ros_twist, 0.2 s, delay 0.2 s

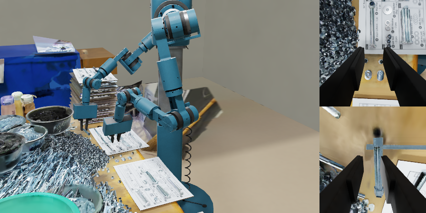R 520 -151 27, 13 7 -99, -86 -49 -14, 22. L 292 166 101, 18 -40 -90, -90 -43 1, 25. Base. Camera 98 1785 873, -2 -94 -34, -100 2 0

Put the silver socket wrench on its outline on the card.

right_twist: {linear: {x: -0.005, y: 0.000, z: 0.003}, angular: {x: 0.00, y: 0.00, z: 0.00}}
right_gripper: {position: 0.022}
left_twist: {linear: {x: 0.000, y: 0.000, z: 0.000}, angular: {x: 0.00, y: 0.00, z: 0.00}}
left_gripper: {position: 0.024}
cmd_vel: {linear: {x: 0.000, y: 0.000}, angular: {z: 0.00}}
